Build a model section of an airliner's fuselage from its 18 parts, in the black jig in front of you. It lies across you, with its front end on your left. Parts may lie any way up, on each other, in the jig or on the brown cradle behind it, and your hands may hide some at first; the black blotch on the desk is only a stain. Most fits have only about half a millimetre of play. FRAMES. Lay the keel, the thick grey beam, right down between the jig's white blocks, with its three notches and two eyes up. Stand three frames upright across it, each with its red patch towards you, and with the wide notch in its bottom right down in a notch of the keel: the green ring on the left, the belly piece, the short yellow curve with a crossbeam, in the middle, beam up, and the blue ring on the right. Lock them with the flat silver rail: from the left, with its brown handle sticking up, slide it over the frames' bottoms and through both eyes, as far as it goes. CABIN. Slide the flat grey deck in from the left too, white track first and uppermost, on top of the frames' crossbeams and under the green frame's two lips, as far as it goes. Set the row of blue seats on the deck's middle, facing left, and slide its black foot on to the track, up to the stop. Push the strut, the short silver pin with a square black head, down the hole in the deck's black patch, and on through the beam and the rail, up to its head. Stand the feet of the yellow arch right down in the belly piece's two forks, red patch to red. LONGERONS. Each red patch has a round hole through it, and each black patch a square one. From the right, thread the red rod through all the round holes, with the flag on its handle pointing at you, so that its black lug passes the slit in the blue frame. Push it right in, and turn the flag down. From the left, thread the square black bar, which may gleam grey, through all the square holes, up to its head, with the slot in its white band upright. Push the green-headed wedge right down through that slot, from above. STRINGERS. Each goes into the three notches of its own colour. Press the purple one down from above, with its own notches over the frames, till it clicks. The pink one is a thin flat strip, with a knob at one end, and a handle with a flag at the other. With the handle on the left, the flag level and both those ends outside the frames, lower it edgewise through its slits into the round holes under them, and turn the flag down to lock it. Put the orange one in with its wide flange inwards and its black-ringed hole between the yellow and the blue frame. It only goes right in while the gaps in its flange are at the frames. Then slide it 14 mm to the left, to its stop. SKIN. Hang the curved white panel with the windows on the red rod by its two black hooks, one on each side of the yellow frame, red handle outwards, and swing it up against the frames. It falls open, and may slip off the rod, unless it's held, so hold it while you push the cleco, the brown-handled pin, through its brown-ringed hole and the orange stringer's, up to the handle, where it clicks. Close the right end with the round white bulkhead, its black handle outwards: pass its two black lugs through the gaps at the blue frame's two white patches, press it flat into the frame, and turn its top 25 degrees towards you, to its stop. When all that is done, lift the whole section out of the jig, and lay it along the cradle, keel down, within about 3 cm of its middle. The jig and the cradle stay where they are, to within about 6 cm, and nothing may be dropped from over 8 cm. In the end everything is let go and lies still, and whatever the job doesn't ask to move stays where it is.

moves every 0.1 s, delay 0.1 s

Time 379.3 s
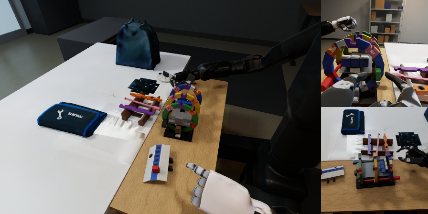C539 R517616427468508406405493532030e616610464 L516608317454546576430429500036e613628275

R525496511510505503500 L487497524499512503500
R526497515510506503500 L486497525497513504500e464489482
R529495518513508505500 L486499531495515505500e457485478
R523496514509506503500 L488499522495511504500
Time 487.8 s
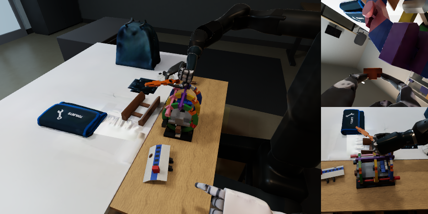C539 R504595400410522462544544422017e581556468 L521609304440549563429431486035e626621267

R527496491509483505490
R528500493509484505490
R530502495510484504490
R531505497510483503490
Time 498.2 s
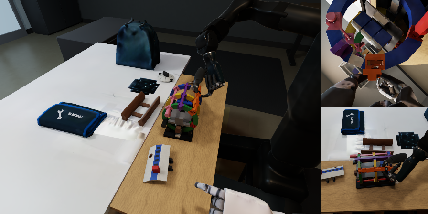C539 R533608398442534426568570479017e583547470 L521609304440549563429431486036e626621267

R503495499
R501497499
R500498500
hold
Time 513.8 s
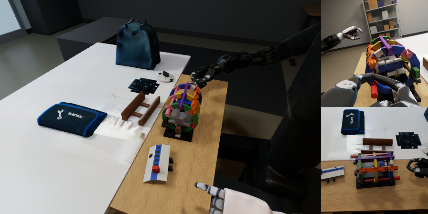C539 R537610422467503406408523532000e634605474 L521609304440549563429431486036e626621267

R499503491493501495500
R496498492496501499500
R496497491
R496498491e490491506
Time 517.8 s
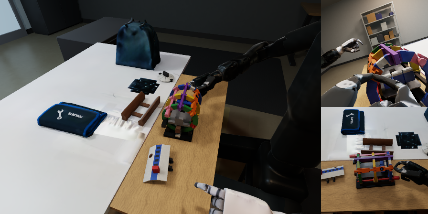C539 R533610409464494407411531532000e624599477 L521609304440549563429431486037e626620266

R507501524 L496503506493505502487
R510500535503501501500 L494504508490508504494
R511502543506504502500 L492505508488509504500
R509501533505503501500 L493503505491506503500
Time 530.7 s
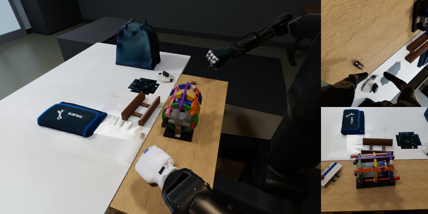C539 R557621466433572484456444430027e647570492 L498625329519590538433483573028e558593256

R493508504516491502500e482490503 L497499498504500497500e497494499
R493509505516491502500e481488503 L497500500e497493498
R492507505518490502500
R490505506518490503500 L498498499
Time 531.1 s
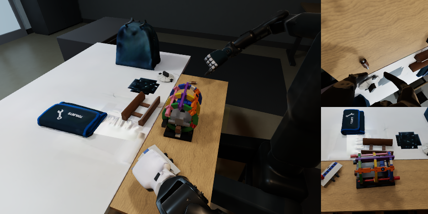C539 R556627468434574493467462414027e642568493 L497625329522588542433482572028e557593256

R490506505517491503500 L499498499
R492508505516491503500
R492508505516491503500
R493509505517491502500e484491501
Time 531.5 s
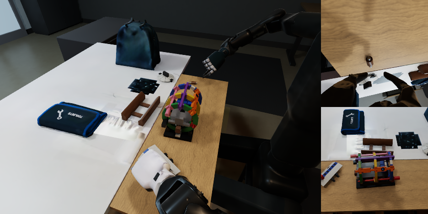C539 R554630470432573501478481404027e638567493 L497625329522588542433482572028e557592256

R490509503514493502500e481492500
R488508503511494502500
R488506502507495502500 Le498494497
R490505500503498501500 Le498493497
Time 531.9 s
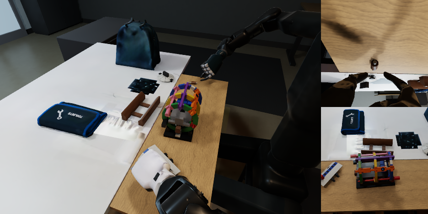C539 R552635473430571507487498401027e633566493 L497625329522588542433482572028e557592256

R492505499
R493505499
R494505500
R494505499e489500498
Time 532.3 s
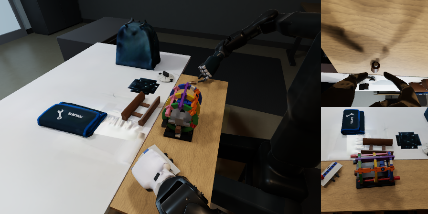C539 R549637473430571508488499401027e630567492 L497625329522588542433482572028e557591255

R493505499e488499498
R495502499
R496498499
R498498499
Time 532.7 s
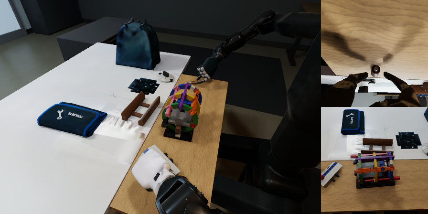C539 R548639473430571508488500401027e627568491 L497625329522588542433482572028e557590255

R498498499
R499498499
hold
hold
hold
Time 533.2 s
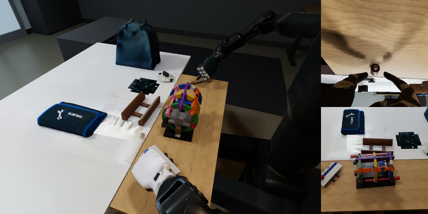C539 R547639473429570508488500401027e626568491 L497625329522588542433482572028e557590255

hold
R498501500
R496502500
R495503500
R496503499
R496503500
R496503500
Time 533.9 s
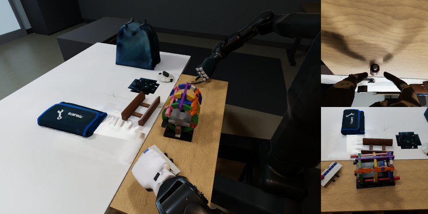C539 R546639473429570508488500401027e625569491 L497625329522588542433482572028e557590255

R496504500
R497505500
R497505500
R497505500
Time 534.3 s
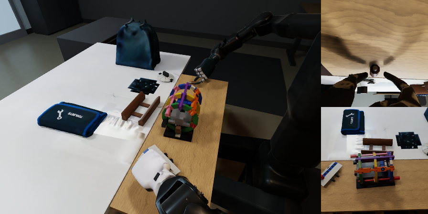C539 R544640473429570508488499401027e623570490 L497625329522588542433482572028e557590255

R499507499e494500498
R500508499e495501498
R501506500
R499502500
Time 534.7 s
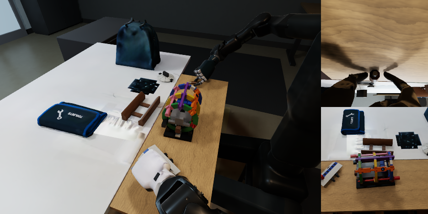C539 R544643473429570508488499401027e622570490 L497625329522588542433482572028e557590255

hold
hold
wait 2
R501501500500501499471
R501501500500501499471
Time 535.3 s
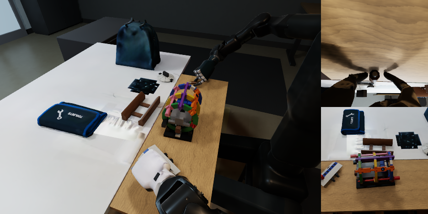C539 R544643473429570508488499401021e622571490 L497625329522588542433482572028e557590255

R501500500501500500489
R500500500500500500489
R500500500500500499489
hold
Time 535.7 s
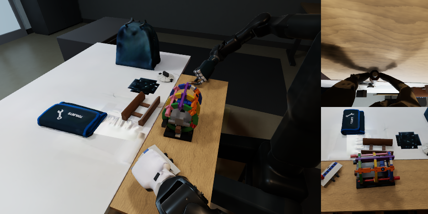C539 R544643473429570508488499401015e622571490 L497625329522588542433482572028e557590255

hold
hold
hold
R500487500 L502508504
R500473500 L504516507
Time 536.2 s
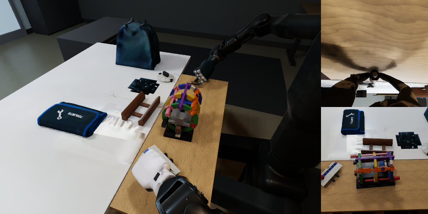C539 R544642472430571508489500401015e622569490 L497625329521588542433482572028e557591256

R500463493497501499490 L506519508
R501460490494504497490 L507520509
R501470489495503498490 L505514506
R502475484493503497490 L503507504
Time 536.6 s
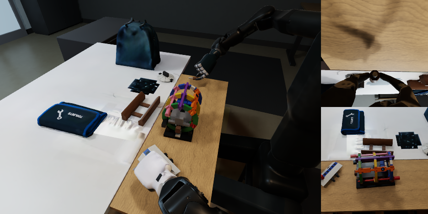C539 R544630468433574506485494401015e624562492 L499630332521588542433482572028e557593257

R504477476489505493490e501480502 L501503501e498495498
R503481478491504495490e498481501 Le498493497
R503480479492503495490 L501502498
R504478475489505493490 L498499499
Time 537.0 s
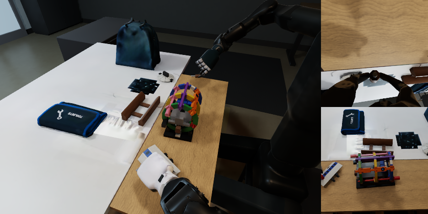C539 R546624460441581499476482404015e625556493 L500632332522588542433482572028e557593257

R504481479491503495490
R504480478491503495490
R505479475489506492490e498481500
R503481478491504495490e496481499
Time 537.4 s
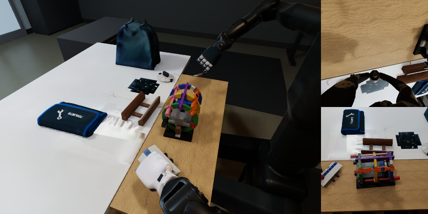C539 R548617450450586490467470411015e625552493 L499632332522588542433482572028e557593257

R502480479492503496490 Le498493497
R503477475489506494490 Le498492497
R503482478492504495490
R504482478492503495490
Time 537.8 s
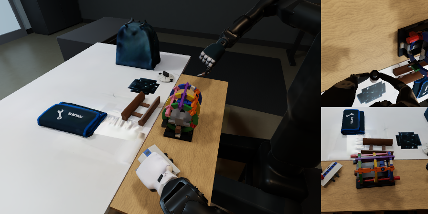C539 R550610441457588482459462417015e625547493 L499632332522588542433482572028e557591256

R504478475489506493490
R503481478491504496490e498489499
R503481478491504496490e497490499
R504480475489505493490
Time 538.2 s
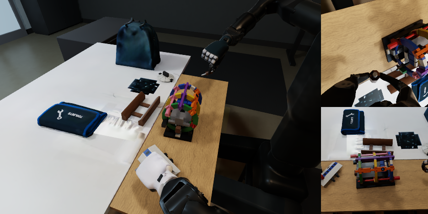C539 R552604434462589473450456425015e624545492 L499632332522588542433482572028e556591256

R504482477491503495490
R503484481493503496490
R502486483493504496490 Le498493498
R502486483493503497490 Le498493497
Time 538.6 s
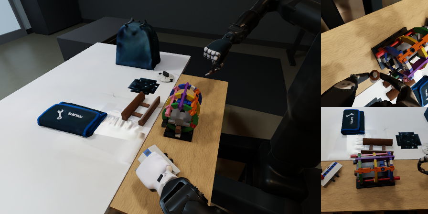C539 R553598426468588464441452435015e624543492 L499632332522588542433482572028e556591256

R502489486494502497490
R501493492497501498490
R501494493498501499490
R500494493497502499490
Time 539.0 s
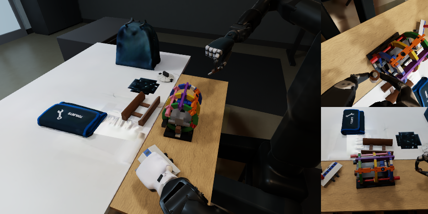C539 R554595422470587459437450440015e624542492 L499632332522588542433482572027e556590256

R501494492497502499490
R500494493497501499490
R501494492497501499490
R500494493498501499490
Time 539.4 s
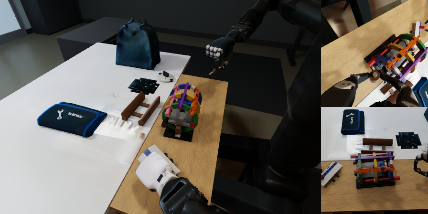C539 R554593419471586457435450444015e623542492 L499632332522588542433482572027e556589255

R501495494498500499490 Le498494498
R500497496 Le498494498
R499498498
R500499498
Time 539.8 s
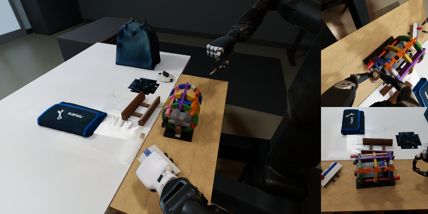C539 R555592418472585455434449445015e623542492 L499632332522588542433482572027e555588255

hold
hold
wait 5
L501502501
L502505502
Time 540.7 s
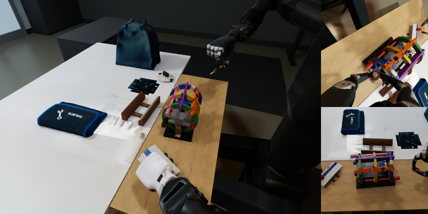C539 R555591417472585455434449445015e623542492 L499632332522588542433482572027e555588255

L502506503
L502507502
L503507503
L503508503
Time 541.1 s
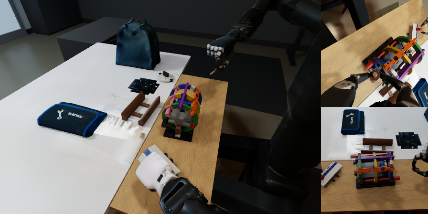C539 R555591417472585455434449445015e623542492 L499633332521588542433481572027e555588255

L503508503
L502508503
L502508503e498499502
L503508503e498499501
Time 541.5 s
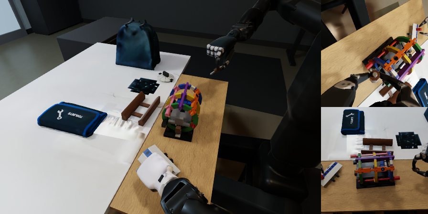C539 R555591417472585455434449445015e623542492 L500635334521588543433481572027e555589256

L502506501
L500502501
hold
hold
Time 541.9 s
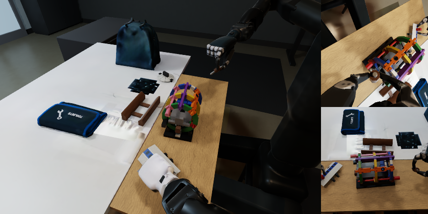C539 R555591417472585455434449445015e623542492 L500637334522588542433482572027e555589256

L500501500500500500475
L500501500500500500475
L500501500500500500492
L500501500500500500492
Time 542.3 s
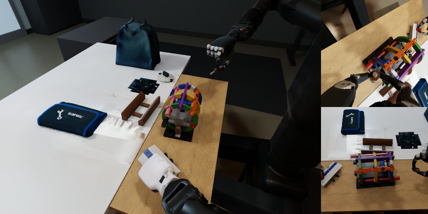C539 R555591417472585455434449445015e623542492 L500637334522588542433482572013e555588256

L500500500500500500492
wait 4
L500487500
L500473500
L500455500
L498444500
L497438499
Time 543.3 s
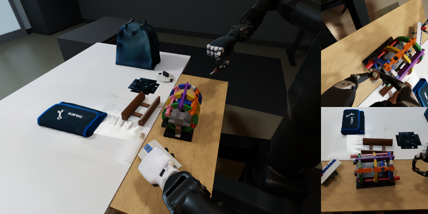C539 R555591417472585455434449445015e623542492 L501624334523587543432483571013e554583254

L498436499
L498442500
L498447500
L499460500
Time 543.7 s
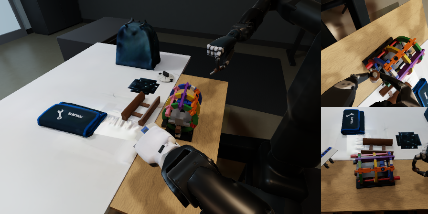C539 R555591417472585455434449445015e623542492 L500606334523588543432483572013e552573251

L499468500
L500482501
L501491501
L502497501
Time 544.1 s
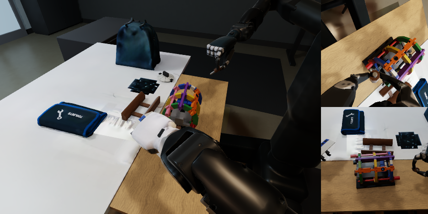C539 R555591417472585455434449445015e623542492 L499596334521588542433482572013e551568250

L502498501
L502498501
L502499501
hold
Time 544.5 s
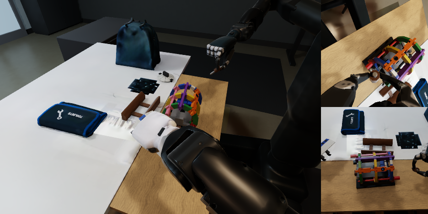C539 R555591417472585455434449445015e623542492 L500596334521588542433482572013e551568250

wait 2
L500500499e500500500
L498502498499499502492e501501499
L496506496498498504492e502502498
L495510494496498506492e504503498
L493513492495498508492e505504497
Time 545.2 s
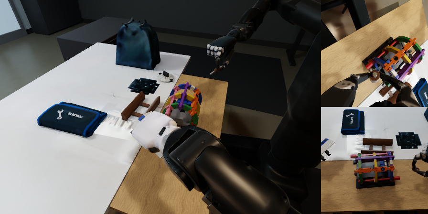C539 R555591417472585455434449445015e623542492 L498597333516590539433481572012e552568250

L492514491495498510492e506505496
L492515489495497511492e508506495
L492516487494498512492e510507494
L492515486493498514492e511507494
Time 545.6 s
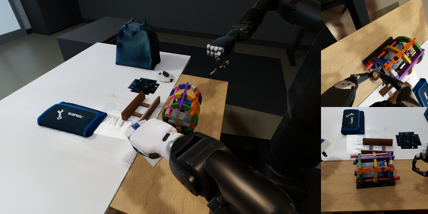C539 R555591417472585455434449445015e623542492 L494602328499595532434476571012e555570248

L492514486493499516492e512508493
L494512487493500518492e513508492
L496511487492500518492e515508492
L499508488492502519492e515507492
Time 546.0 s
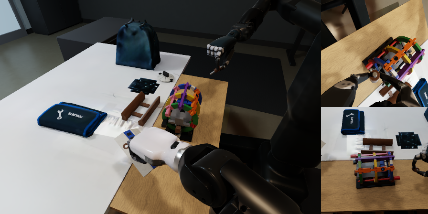C539 R555591417472585455434449445015e623542492 L490605323473594521441467574012e559572246

L501505489493503520492e516507491
L504502491492504521492e517506491
L507501493492506521492e518506491
L511498497492508521492e518505492
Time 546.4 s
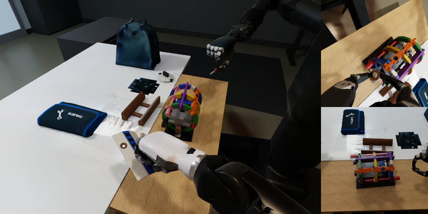C539 R555591417472585455434449445015e623542492 L489603320445583513458459581012e565575243

L514497498492508521492e518504492
L519495501492509521492e519503492
L522494503492511520492e519503492
L526495506492512519492e519502492
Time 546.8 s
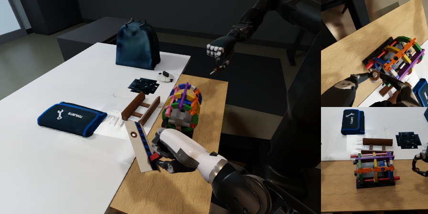C539 R555591417472585455434449445015e623542492 L494598321423562513482460590012e571576240

L528495507492512519492e518501493
L531496508492513518492e518500493
L532496509492513517492e517500493
L533498509492513516492e517499494
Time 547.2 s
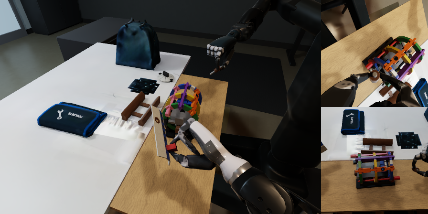C539 R555591417472585455434449445015e623542492 L503595324412542520506469595012e576576238

L534499509493513514492e516499494
L533501509493512513492e515498495
L532501508493511512492e513498495
L530502507494511510492e512498496
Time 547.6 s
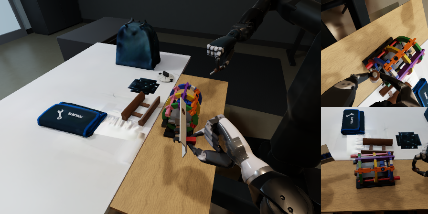C539 R555591417472585455434449445015e623542492 L515593328408525532528483594012e582576236

L527502506495510509492e511498496
L523503504495508507492e509498497
L519503504496507505492e507498498
L514503503497505504492e505499498
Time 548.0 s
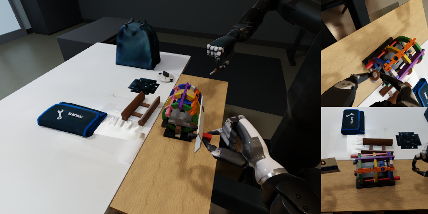C539 R555591417472585455434449445015e623542492 L525593331410515542541494591012e585575235

L509502501498503502492e504499499
L505501500e503499499
L503501500
L502502500
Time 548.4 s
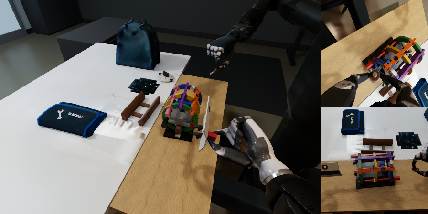C539 R555591417472585455434449445015e623542492 L527593331411514544544497590012e586575234

L502502500
L502501500
L501502500
L501501500
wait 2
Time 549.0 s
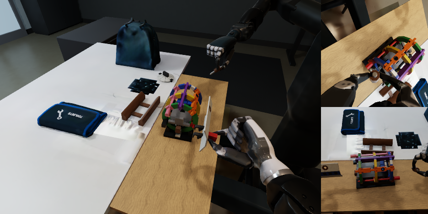C539 R555591417472585455434449445015e623542492 L528593331412514545545497589012e586577235

L505504513
L510508525
L515507535
L515505537503500500492
L515503537504501500492
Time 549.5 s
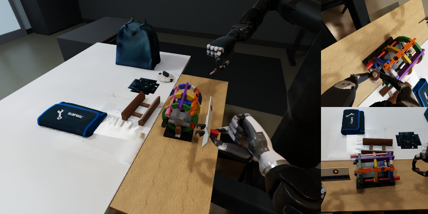C539 R555591417472585455434449445015e623542492 L532598341411516543544500590012e584586240

L515503538504501501492
L515504538503501501492
L516505539503501500492e480534531
L511501528503501500492e480517521
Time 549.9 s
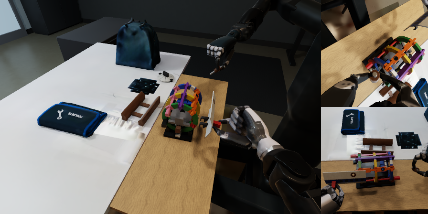C539 R555591417472585455434449445015e623542492 L538602354411515543543500590012e580601249

L512502529503502500492
L512504532
L516507537e481528537
L513502528e479513526
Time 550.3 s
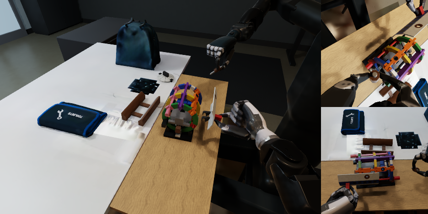C539 R555591417472585455434449445015e623542492 L542605364411514543543499590012e575609258

L512502525
L509502523
L509504522e485511525
L507503519e482505520
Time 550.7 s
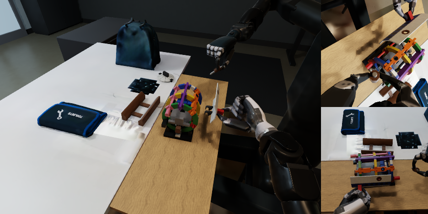C539 R555591417472585455434449445015e623542492 L546607372412514544545497589012e570614267

L505502515
L500503510
L497506505e486494504
L496508503e483489502
